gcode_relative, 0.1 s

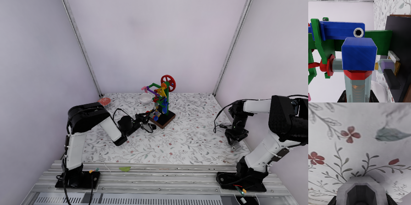R 204 -469 34, -24 -8 -97, 31 -95 0, 52. L 349 56 126, 74 -67 0, -2 -2 -100, 24. Camera -176 4 666, 77 2 -64, 1 -100 -2

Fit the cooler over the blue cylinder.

T1 G91 G1 X0.5 Y0.3 Z6.9 A0.0 B0.0 C0.0 S11.7
T2 G91 G1 X0.0 Y0.0 Z0.0 A0.0 B0.0 C0.0 S0.0
